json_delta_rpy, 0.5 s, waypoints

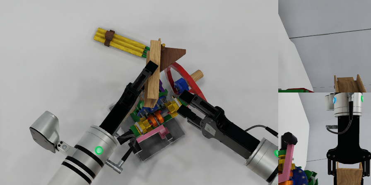R 330 -38 221, 68 72 -12, 17 0 99, 54. L 393 26 218, 76 -63 -16, 9 -14 99, 47. Camera 165 64 935, 27 -3 -96, -11 -99 0

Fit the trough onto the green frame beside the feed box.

{"right": {"position": {"x": -0.9, "y": -0.2, "z": 0.4}, "rotation": {"roll": 0.1, "pitch": 0.0, "yaw": 0.1}, "grip": 0.92}, "left": {"position": {"x": -16.0, "y": 67.4, "z": 10.1}, "rotation": {"roll": 27.1, "pitch": -14.4, "yaw": -25.6}, "grip": 0.01}}
